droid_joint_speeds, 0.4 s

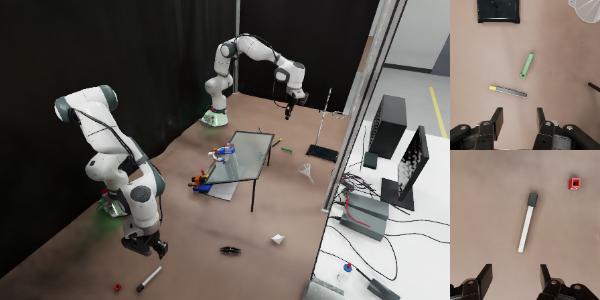R joints 13 -4 -38 -148 -8 145 65, 404 -718 135, 0 -3 -100, -100 -9 0, 62. L joints -17 12 5 -104 0 112 -13, 593 424 282, -5 1 -100, 4 -100 -2, 46. Camera 954 -1103 1122, -39 70 -60, 88 48 0

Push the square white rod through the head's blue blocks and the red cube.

[-0.03, 0.25, 0.01, -0.02, 0.32, 0.21, 0.01, 0.30, -0.03, 0.01, 0.03, 0.01, -0.01, 0.00, 0.00, 0.49]
